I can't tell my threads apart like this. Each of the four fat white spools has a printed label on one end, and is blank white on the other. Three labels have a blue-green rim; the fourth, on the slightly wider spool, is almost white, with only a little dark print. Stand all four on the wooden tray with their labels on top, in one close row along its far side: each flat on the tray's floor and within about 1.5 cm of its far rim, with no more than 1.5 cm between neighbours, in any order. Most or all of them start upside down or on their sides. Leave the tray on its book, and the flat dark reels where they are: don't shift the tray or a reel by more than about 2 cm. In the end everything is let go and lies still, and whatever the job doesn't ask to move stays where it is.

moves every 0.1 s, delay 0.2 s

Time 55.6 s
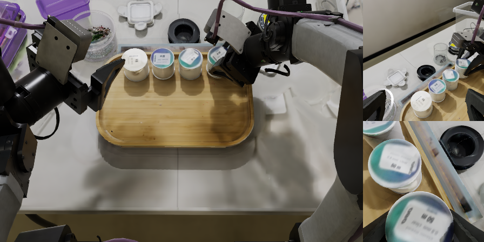C569 R519662346443577527543500590048 L470621328558527577578509438075

R499504497
R499504496
R499504496
R499505496
R500504496
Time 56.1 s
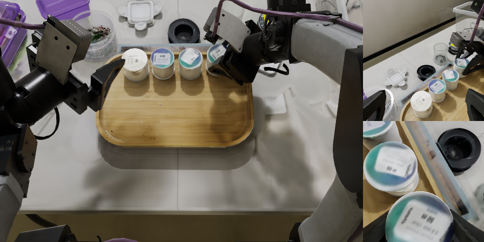C569 R518662347442577528543499590048 L470621328558527577578509438075

R501503498
hold
hold
hold
R501500500500501500526
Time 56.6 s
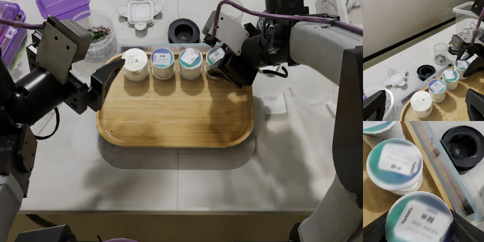C569 R518663346442577527542500591048 L470621328558527577578509438075

R501500500500501500526
R501500500500501500518
hold
hold
hold
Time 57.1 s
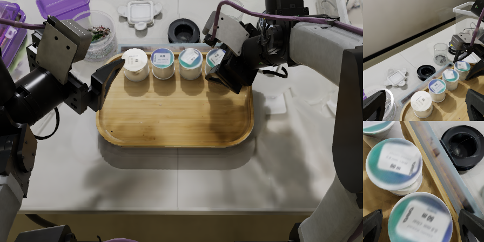C569 R518663346442577527543500590073 L470621328558527577578509438075

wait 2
R506483496
R512467492
R520443480502498500500
R528423474505497500500
R531415470507497500500
R530418465505497501500
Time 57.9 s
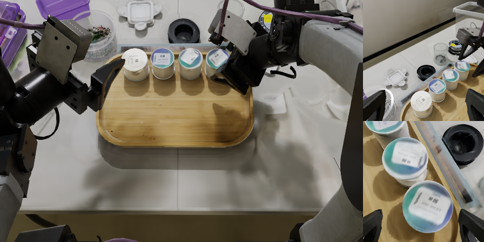C569 R524652342444578528544499590073 L470621328558527577578509438075

R521453469498497502500
R513485475491497503500
R503503482490496503500
R499504488492497503500
R498498495497497503500
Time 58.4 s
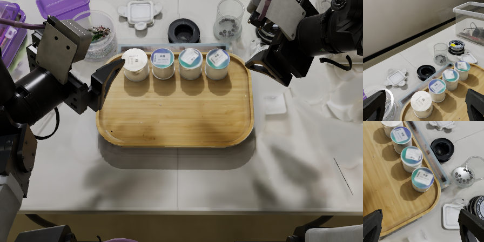C569 R533635334445578529545498589073 L470621328558527577578509438075

R498494498500498503500
R498493500500498503500
R499493500500498503500
R499494501
R499497500
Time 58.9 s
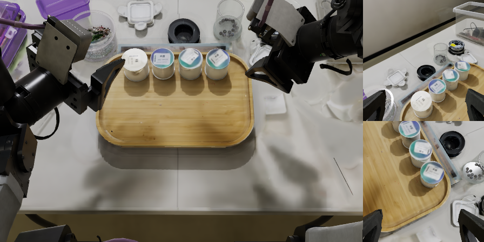C569 R533634333444578527543500590073 L470621328558527577578509438075

hold
hold
hold
hold
hold
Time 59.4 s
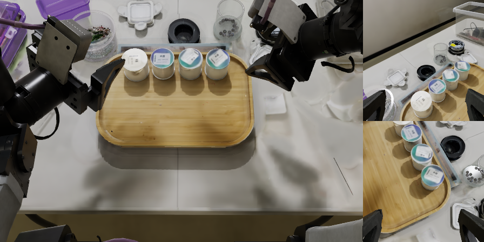C569 R533634333442577527542500591073 L470621328558527577578509438075

hold
hold
hold
hold
hold
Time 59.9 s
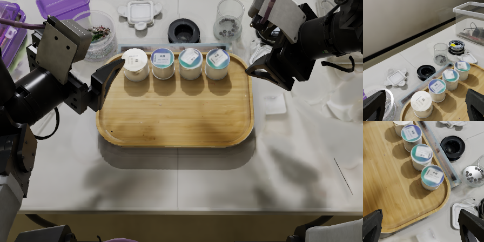C569 R533634333442577527542500591073 L470621328558527577578509438075

hold
hold
hold
hold
hold
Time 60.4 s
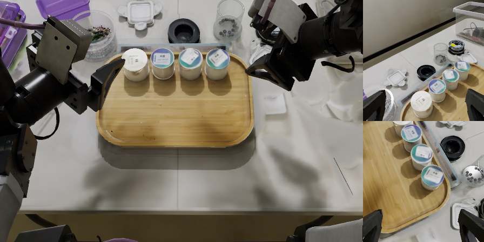C569 R533634333442577527542500591073 L470621328558527577578509438075

done
